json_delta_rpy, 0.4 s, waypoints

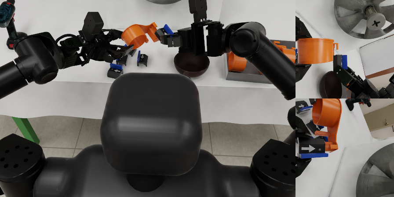R 579 -42 138, 63 66 -40, 64 -74 -20, 38. L 551 99 140, 65 -73 -23, -75 -55 -37, 47. Camera -216 -22 685, 68 5 -74, 5 -100 -2

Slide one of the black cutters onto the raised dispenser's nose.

{"right": {"position": {"x": 2.1, "y": 1.9, "z": -5.7}, "rotation": {"roll": -0.4, "pitch": 0.5, "yaw": 0.6}, "grip": 0.00}, "left": {"position": {"x": 0.2, "y": 0.1, "z": -0.1}, "rotation": {"roll": 0.1, "pitch": 0.0, "yaw": 0.0}, "grip": 0.01}}
